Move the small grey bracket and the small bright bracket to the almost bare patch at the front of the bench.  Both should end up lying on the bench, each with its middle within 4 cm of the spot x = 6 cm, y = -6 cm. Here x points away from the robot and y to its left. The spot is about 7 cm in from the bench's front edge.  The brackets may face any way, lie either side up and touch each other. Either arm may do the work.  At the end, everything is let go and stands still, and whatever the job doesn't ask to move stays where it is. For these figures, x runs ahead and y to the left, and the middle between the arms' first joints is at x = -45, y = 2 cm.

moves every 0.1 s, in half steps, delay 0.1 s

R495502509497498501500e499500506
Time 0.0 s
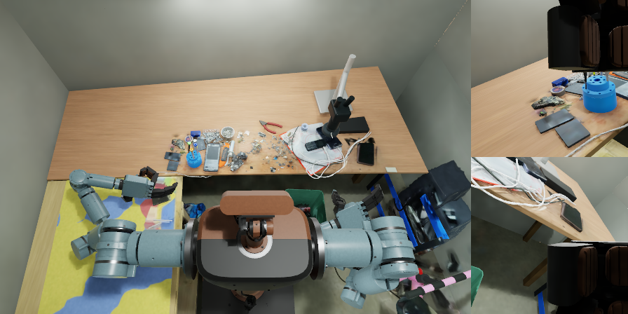C560 R614781363500559580400500500145e609779287 L404782388498535594600501502147e375768322

R482506536494492504500e498502521 L496498500
R462514570487482504500e496502543 L496500498
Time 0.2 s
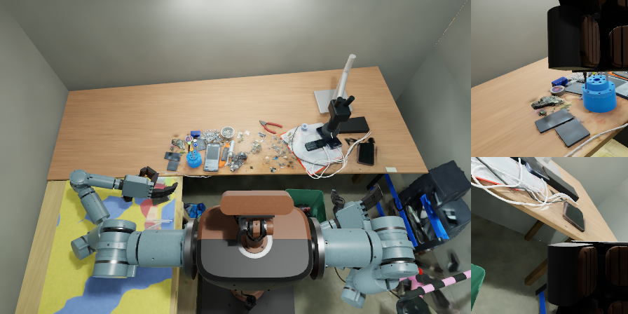C560 R613782365498561579400500498145e608779288 L404782388498535594600502502147e375768322

R439516599479474505500e495502563
R415514618476466503500e493498580
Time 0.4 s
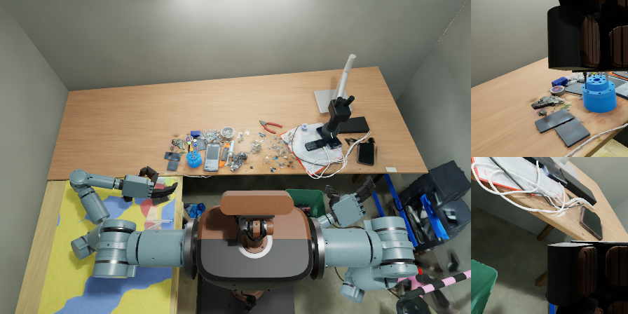C560 R607784374491567574401497490145e608779293 L404782388498535594600502502147e375768322

R394508630473456500500e493492593
R374500633472448493500e493482602
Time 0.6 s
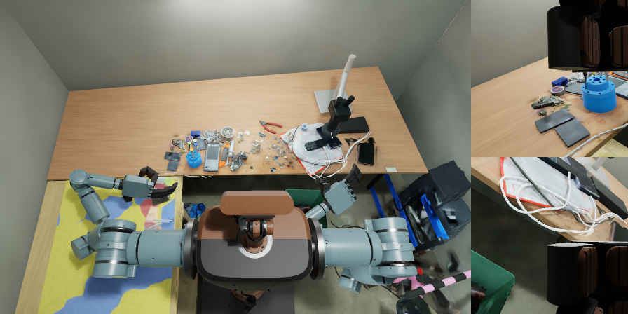C560 R597787387480575563403495475145e607779302 L404782388498535594600502502147e375768322

R358490625471444486500e490472607
R351482613472442477500e489462611
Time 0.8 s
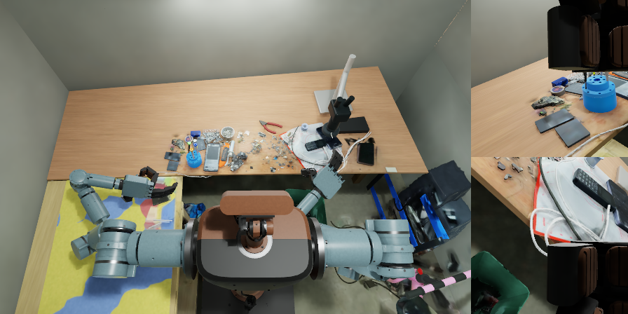C560 R582788401471583548410494456144e606777313 L404782388497535594600502502147e375768322

R352474598476440472500e488452608
R359472579481442468500e490444600
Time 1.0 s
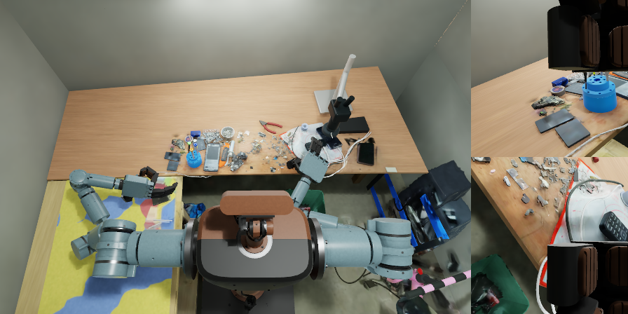C560 R566787412472591531422497437144e605773324 L404782388497535594600502502147e375768322

R373472561483444462500e489438593
R392474546487448460500e490436582
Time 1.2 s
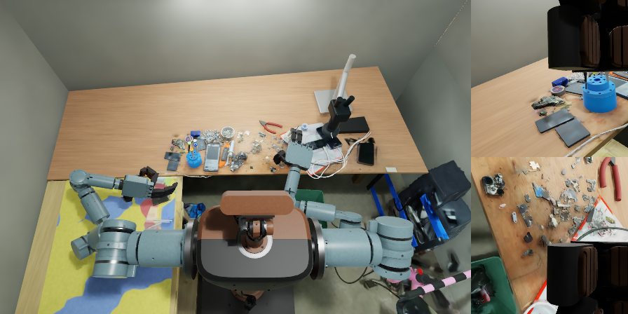C560 R551785419479596517438500422144e604767334 L404782388497535594600502502147e375768322

R412474536492456462500e492436570
R432478528496462464500e491442558
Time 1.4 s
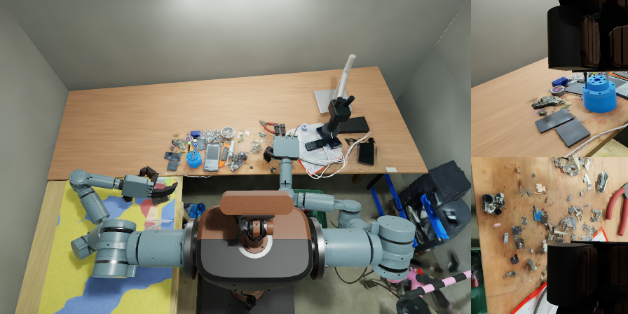C560 R540784423492599509454504411144e603760343 L404782388497535594600502502147e375768322

R452480520497470471500e493450544
R469484513497480479500e495462531
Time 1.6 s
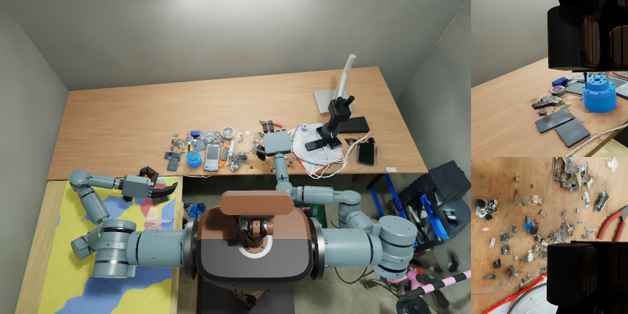C560 R533783425505600506468507406144e602755348 L404782388497535594600502502147e375768322

R482488509499488488500e495476518
R495490506e499490506
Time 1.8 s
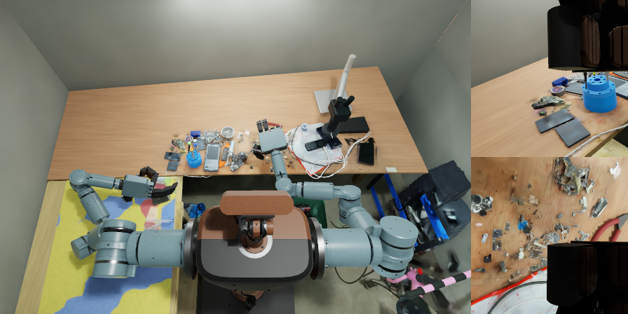C560 R530782426512599505474508404144e602751351 L404782388497535594600502502147e375768322

R500492504
R501494503
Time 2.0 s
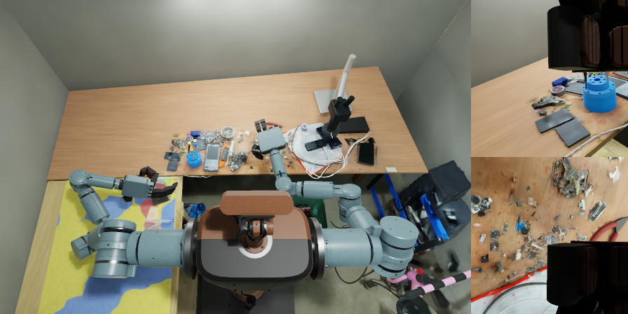C560 R529782426513599505476508403144e602750351 L404782388497535594600502502147e375768322

R501494503
R501494503
R501494503
R501494503
R499496502
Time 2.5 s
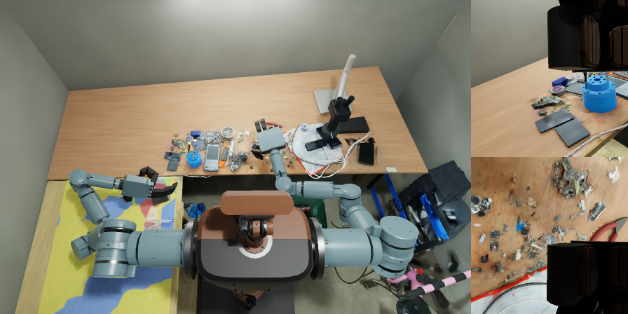C560 R529781426512599505476508403144e602750351 L404782388497535594600502502147e375768322

hold
hold
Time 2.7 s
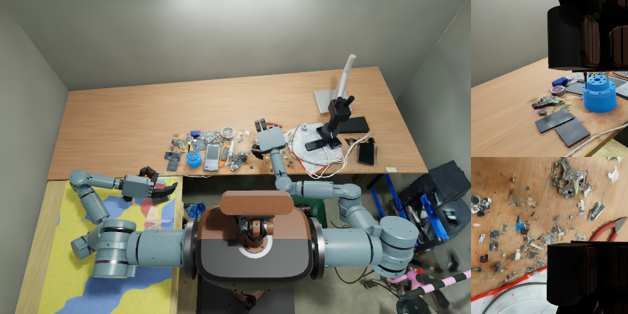C560 R529781426512599506476508403144e602750351 L404782388497535594600502502147e375768322

hold
R503508508496500498460
R505518516493496496460
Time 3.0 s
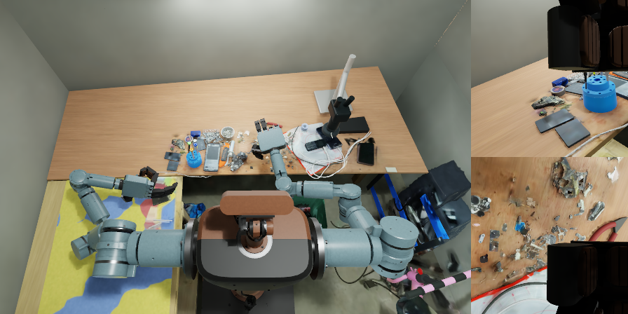C560 R530782427512599505476508403127e602750352 L404782388497535594600502502147e375768322

R506520519493496496500
R505520521493496496500
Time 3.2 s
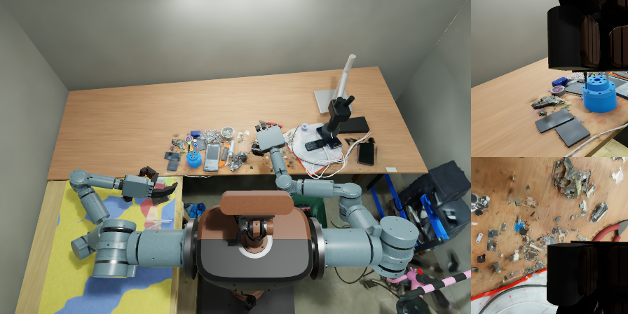C560 R530783428514599503478506403100e602749352 L404782388497535594600502502147e375768322

R503518520491496495500
R505516516494496495500e496508496
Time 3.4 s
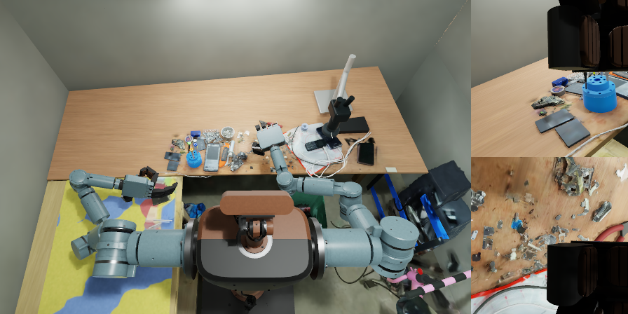C560 R530786430515599500480503402101e602749353 L404782388497535594600502502147e375768322

R505516516493496496460e495510493
R503522515490496497460
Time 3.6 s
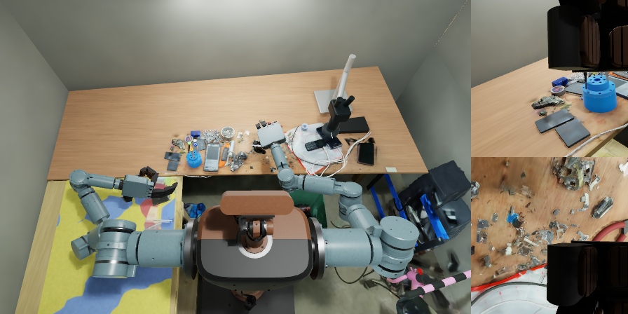C560 R531786432517599499481502402101e602749353 L404782388497535594600502502147e375768322

R503520520493496496495
R504518518493498496500
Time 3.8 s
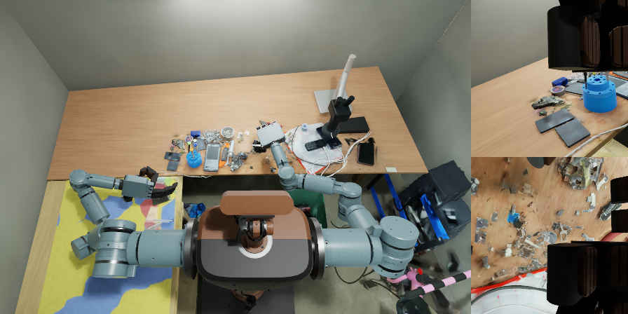C560 R531790434518598495482498402057e602749352 L404782388497535594600502502147e375768322

R503516515493498496500
R502514514495496497500
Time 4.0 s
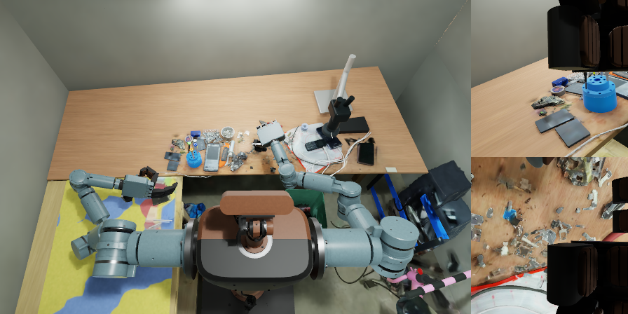C560 R532792436520598492483495402059e601748353 L404782388497535594600502502147e375768322

R503512513495496497500e492508494
R504510511495498497500e490510493
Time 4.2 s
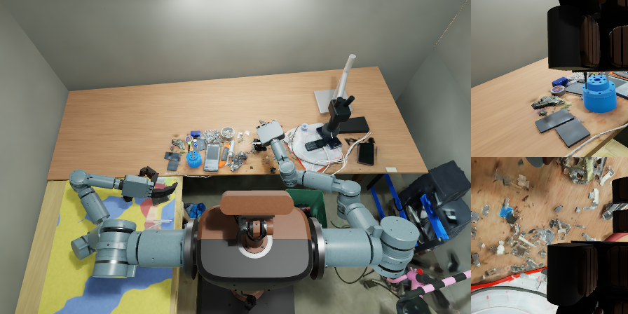C560 R532793438521597490485493401059e600748353 L404782388497535594600502502147e375768322

R501512507496498500500
R501510507496498498500
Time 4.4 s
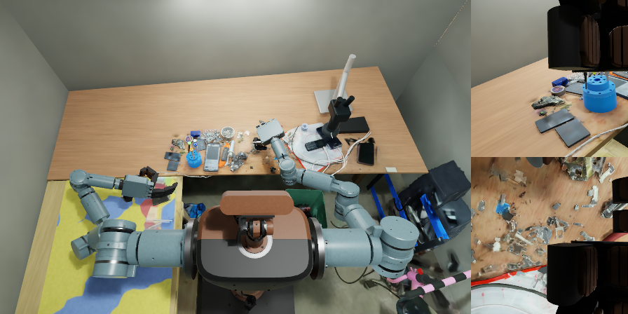C560 R532794439522597489486492401059e599748353 L404782388497535594600502502147e375768322

R503508508496498498500
R501508507496498498500
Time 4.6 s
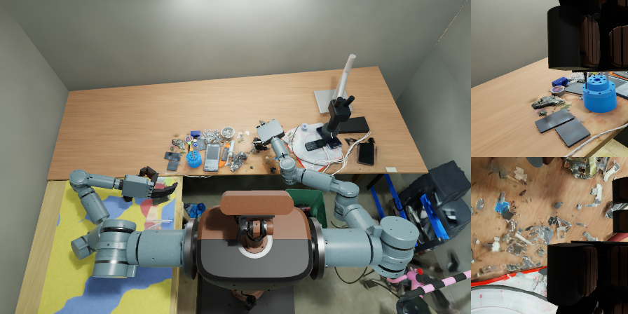C560 R533796439523597487487490401059e599748353 L404782388497535594600502502147e375768322

R503508508
R501506507496500498500
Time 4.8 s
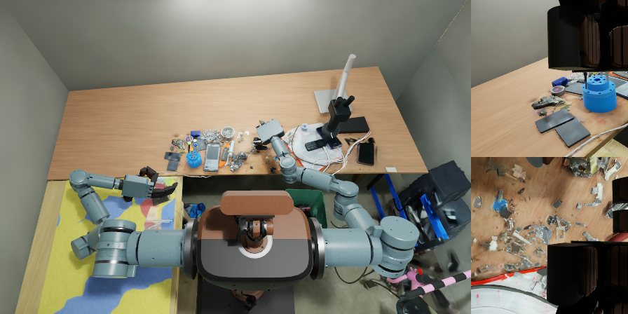C560 R533797440524596486487489401059e598748353 L404782388497535594600502502147e375768322

R502506505e488506494
R500504504498498499500e490510493
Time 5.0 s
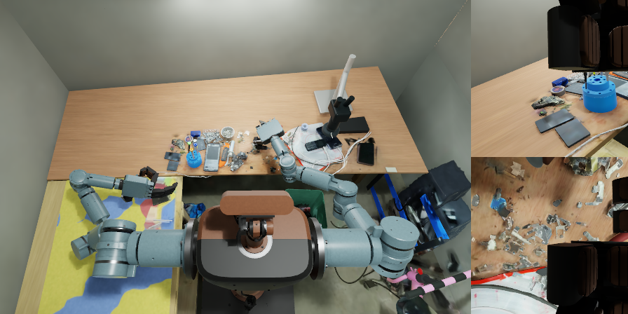C560 R533797441524596485487488402060e597748353 L404782388497535594600502502147e375768322

R499506502
R500504504
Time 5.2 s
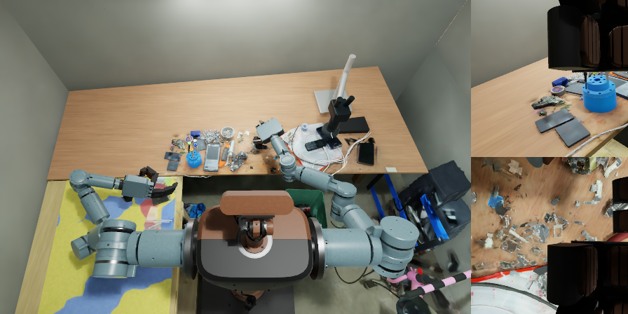C560 R533797441525596485488488401060e597748352 L404782388497535594600502502147e375768322

R500504504498500499500
R501504503
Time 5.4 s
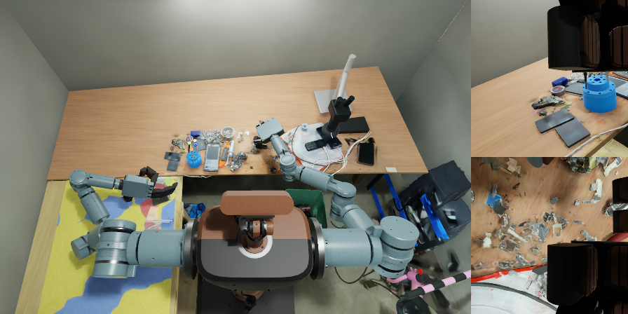C560 R533798442525596485488487402060e596748352 L404782388497535594600502502147e375768322

R501502503498498499500
R501502503
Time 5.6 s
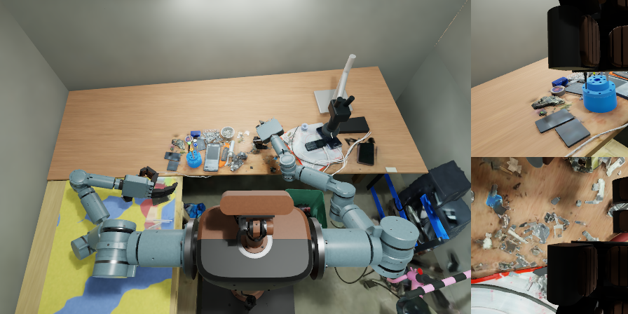C560 R533799442525595484488487402060e596748352 L404782388497535594600502502147e375768322

R500502504e489506495
R500504504498500499500e488506494
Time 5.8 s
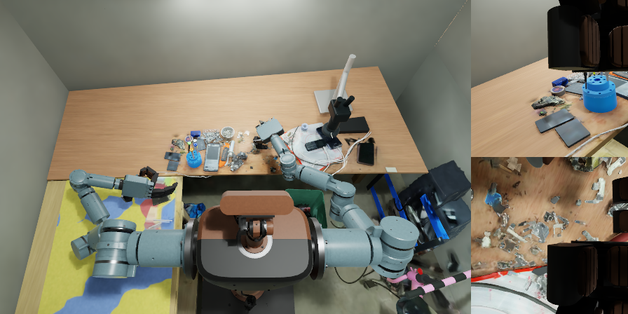C560 R533798443526595484489486402060e595748352 L404782388497535594600502502147e375768322

R497504501
R499504502
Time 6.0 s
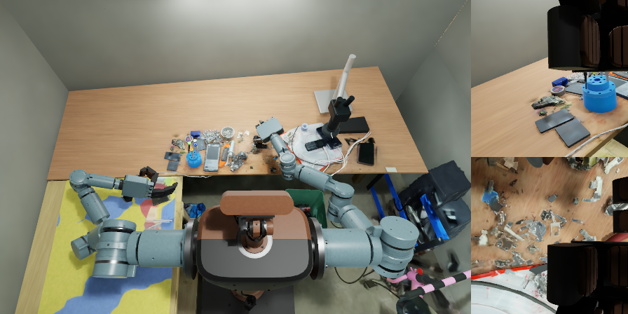C560 R533799443526595484489486402060e594748352 L404782388497535594600502502147e375768322

R501504503498498499500
R503502504
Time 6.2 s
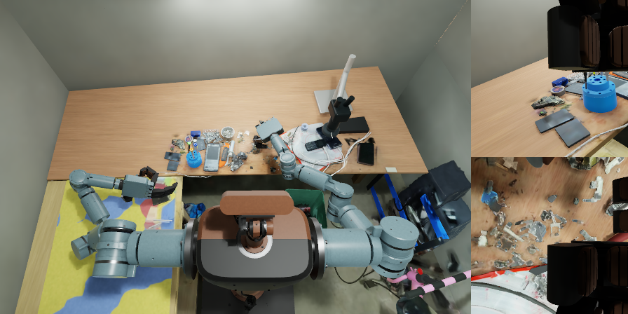C560 R533799443526595483489485402060e594748352 L404782388497535594600502502147e375768322

R501502503
hold
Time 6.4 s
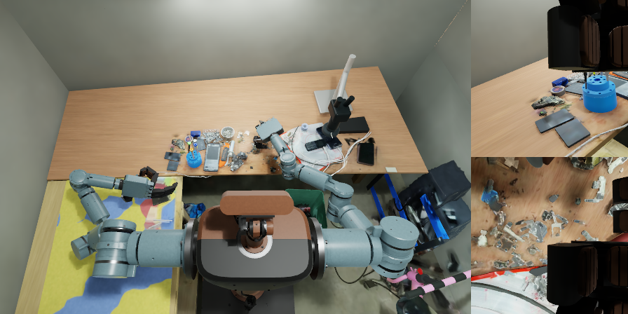C560 R533800443527595482489485402060e594748352 L404782388497535594600502502147e375768322

hold
hold
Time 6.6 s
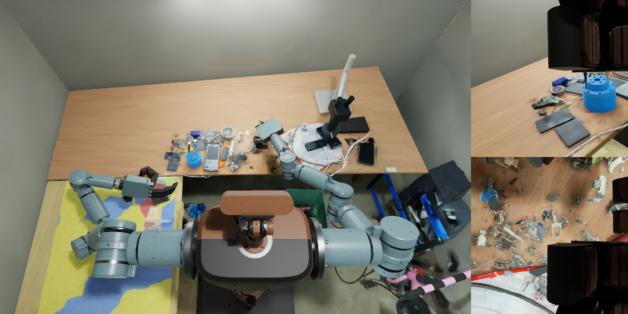C560 R534800443527595482489485402060e594748352 L404782388497535594600502502147e375768322

hold
R504508493498500499536
R508518484498500499536
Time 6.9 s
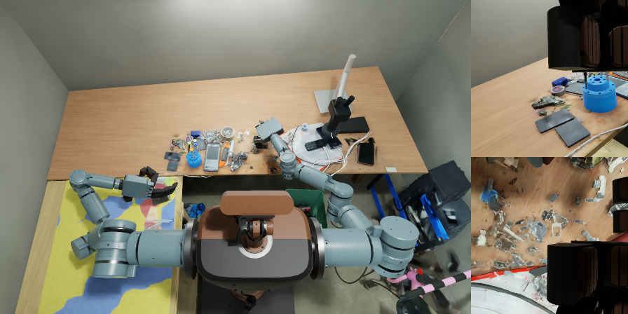C560 R533800443527595482490485402069e594749352 L404782388497535594600502502147e375768322

R507520481498500499516
R509518487
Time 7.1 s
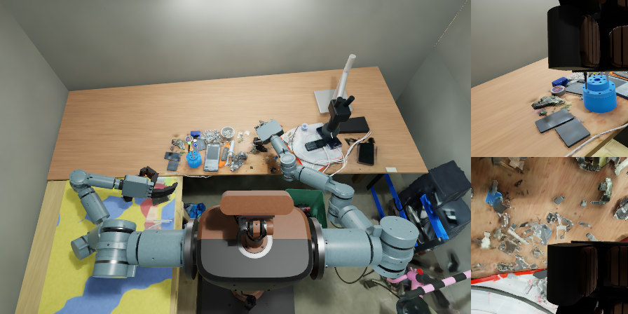C560 R534802441527594482490484402093e595749351 L404782388497535594600502502147e375768322

R506516488
R509520487
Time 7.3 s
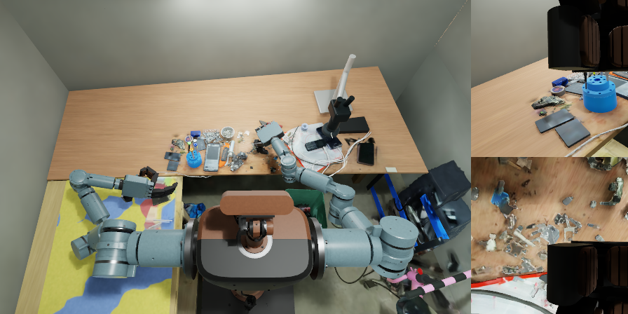C560 R535804440528594482490484402094e596751350 L404782388497535594600502502147e375768322

R506516492
R504510497
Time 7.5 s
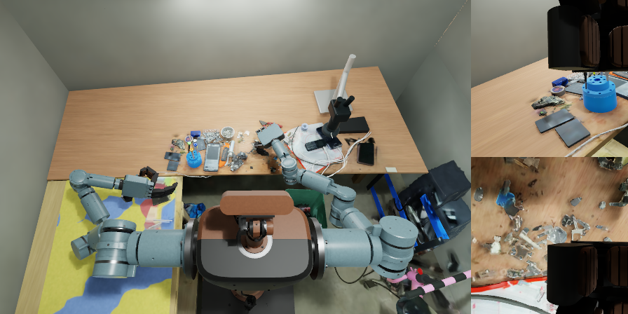C560 R535806439528594482490484402094e597752350 L404782388497535594600502502147e375768322

R503508499
R501506498
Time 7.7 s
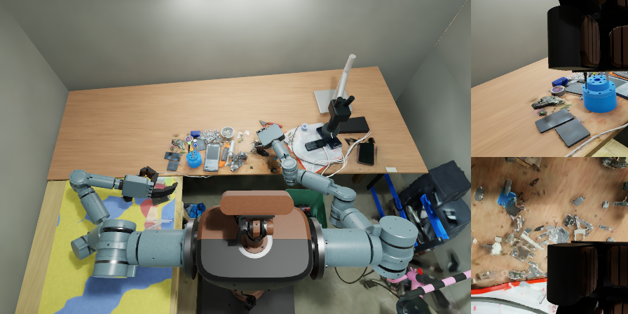C560 R535806438527594482490484402094e597752349 L404782388497535594600502502147e375768322

R500506500
R502506501
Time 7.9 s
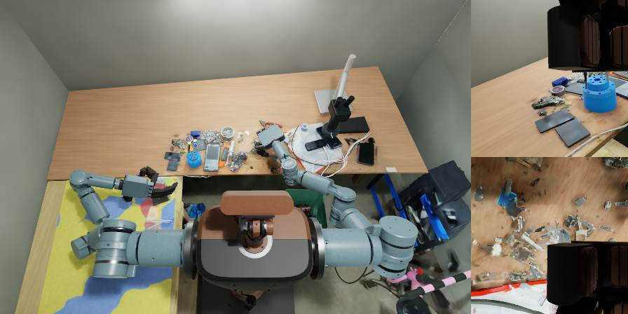C560 R536807438527594481489484402094e597752349 L404782388497535594600502502147e375768322

R503504499
hold
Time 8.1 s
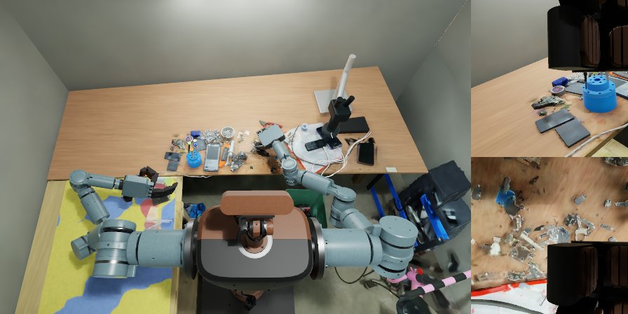C560 R536807439527594482489484402093e597753349 L404782388497535594600502502147e375768322

R496502496499506502500
R492500494499512502500
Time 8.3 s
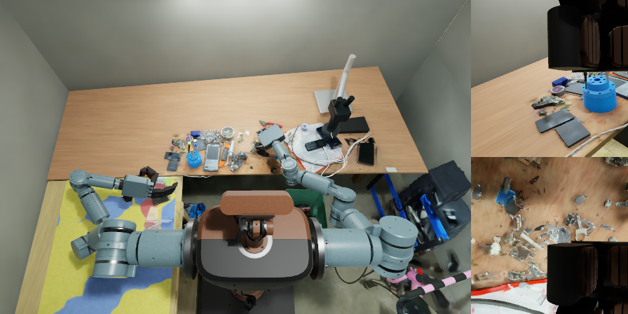C560 R536807439527595482489484402094e596753349 L404782388497535594600502502147e375768322

R486500488500520500500
R480502483500526500500
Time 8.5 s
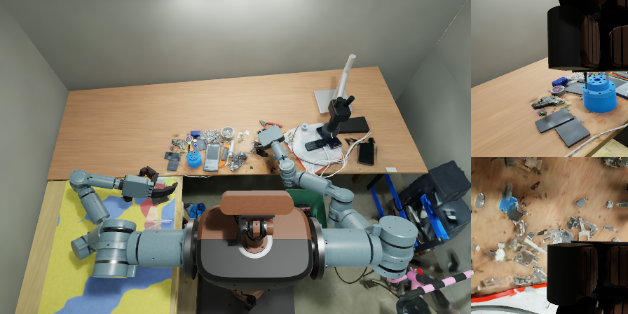C560 R535807438525595480483484403094e593753348 L404782388497535594600502502147e375768322

R477502479498526499500
R478500478498526499500
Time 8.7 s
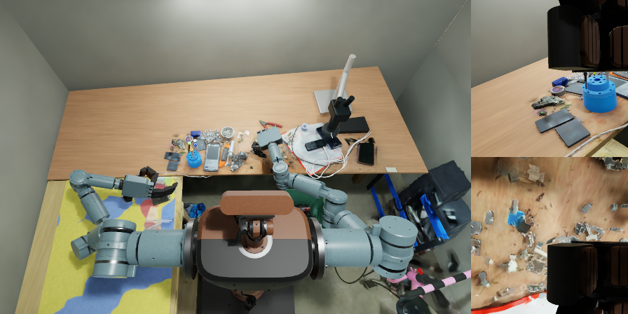C560 R534807436524594478472484405095e587752347 L404782388497535594600502502147e375768322

R481500479500526500500
R484500478500526500500
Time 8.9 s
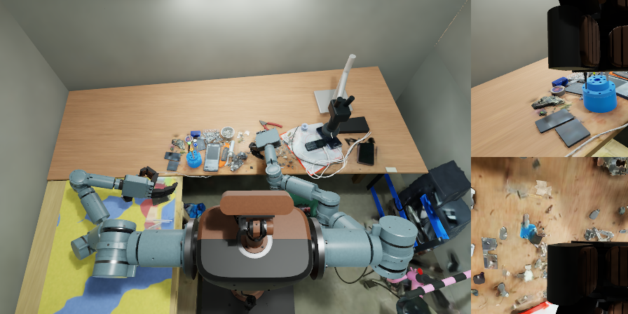C560 R532807435522594475465484408097e582752345 L404782388497535594600502502147e375768322

R488500478500522500500
R493500478500518500500
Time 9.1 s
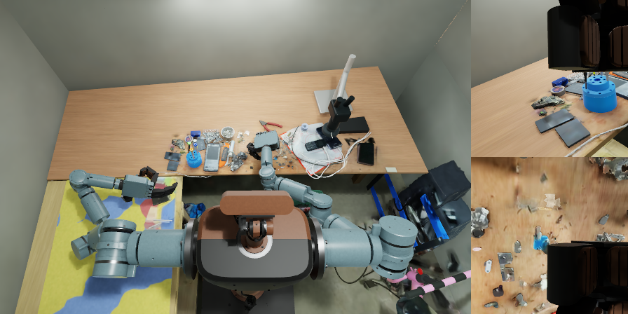C560 R530807432518595473454484412099e572749341 L404782388497535594600502502147e375768322

R500502478500512500500
R503502477500506500500
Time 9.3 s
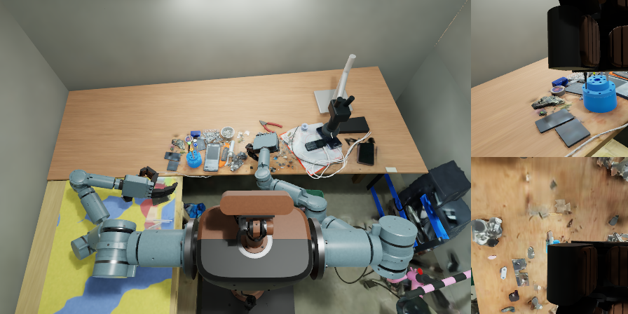C560 R530807430517595472449484415098e568748339 L404782388497535594600502502147e375768322

R505502478
R506502476
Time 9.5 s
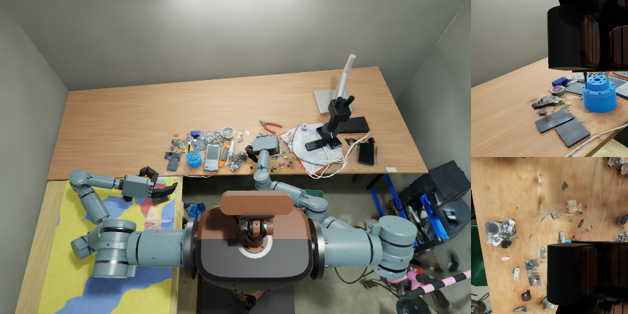C560 R530807427516595472448484416097e570750339 L404782388497535594600502502147e375768322

R503502477500504500500
R498502477e510500507
